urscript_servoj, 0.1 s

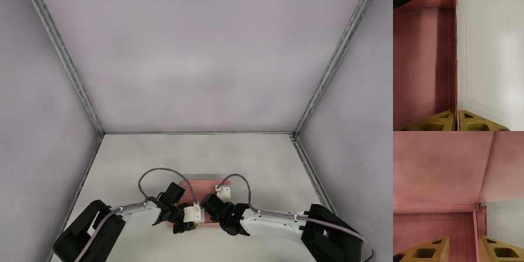R joints 54 96 50 -16 30 47, 282 -62 56, 63 3 -77, -1 -100 -4, 20. L joints -35 96 42 -11 32 47, 220 40 30, -2 -64 -77, -100 0 2, 1. Camera -73 42 861, 70 -2 -71, -1 -100 1
servoj([0.9353, 1.6841, 0.8729, -0.2824, 0.5253, 0.8153]) # right
rq_move(200) # right
servoj([-0.6189, 1.6722, 0.7374, -0.1947, 0.5536, 0.8166]) # left
rq_move(251) # left

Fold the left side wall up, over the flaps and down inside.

servoj([0.9362, 1.7068, 0.8304, -0.2711, 0.5326, 0.8018]) # right
rq_move(199) # right
servoj([-0.6187, 1.6686, 0.7332, -0.1822, 0.5412, 0.8052]) # left
rq_move(255) # left
